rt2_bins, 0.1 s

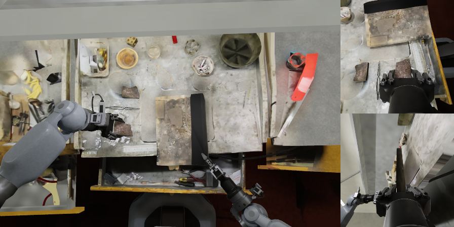R 348 -114 70, 76 62 -18, -3 -24 -97, 28. L 448 219 73, -2 -42 -91, -100 5 0, 56. Camera 307 18 1215, 18 1 -98, 2 -100 0

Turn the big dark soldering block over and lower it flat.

0 126 129 121 137 127 125 255 128 128 128 128 128 128 214
